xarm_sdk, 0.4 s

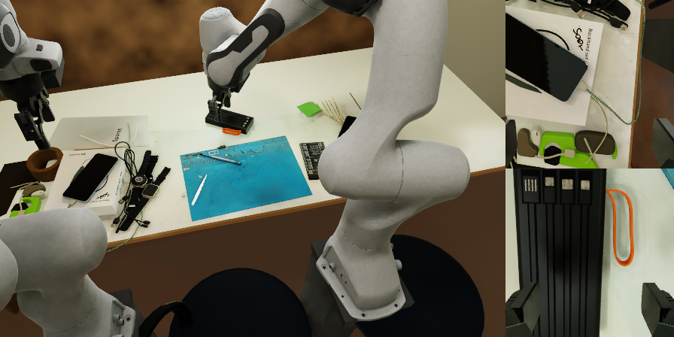R 554 -106 71, 3 0 -100, -81 59 -2, 64. L 319 312 304, -4 2 -100, -100 1 4, 85. Camera -337 37 849, 62 -17 -76, -26 -96 0
right.set_servo_cartesian([553.9, -106.0, 71.1, -178.7, 0.7, -126.3])
right.set_gripper_position(643)
left.set_servo_cartesian([319.1, 312.0, 303.7, 177.4, 1.1, -90.5])
left.set_gripper_position(849)

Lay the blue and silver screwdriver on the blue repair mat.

right.set_servo_cartesian([459.7, -100.4, 73.7, -180.3, 0.0, -125.3])
right.set_gripper_position(501)
